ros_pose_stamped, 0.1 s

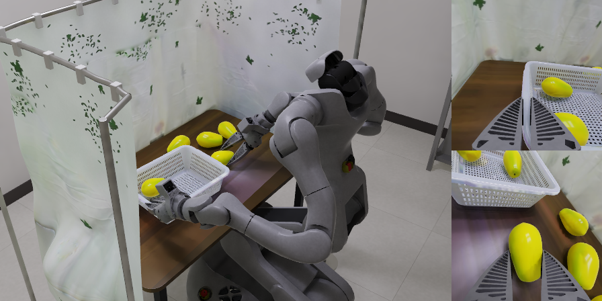R 432 -107 41, 54 41 -74, 83 -42 37, 59. L 430 344 103, 86 -20 -48, -16 -98 13, 14. Camera -551 1284 1235, 48 -67 -56, -81 -58 0
right_pose: {position: {x: 0.4325, y: -0.1070, z: 0.0409}, orientation: {x: -0.761, y: -0.539, z: -0.362, w: 0.013}}
right_gripper: {position: 0.0592}
left_pose: {position: {x: 0.4303, y: 0.3442, z: 0.1027}, orientation: {x: 0.859, y: -0.035, z: 0.503, w: 0.095}}
left_gripper: {position: 0.0138}

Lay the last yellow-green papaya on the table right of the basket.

right_pose: {position: {x: 0.4325, y: -0.1070, z: 0.0409}, orientation: {x: -0.760, y: -0.539, z: -0.362, w: 0.012}}
right_gripper: {position: 0.0520}
left_pose: {position: {x: 0.4304, y: 0.3441, z: 0.1026}, orientation: {x: 0.859, y: -0.035, z: 0.502, w: 0.095}}
left_gripper: {position: 0.0072}
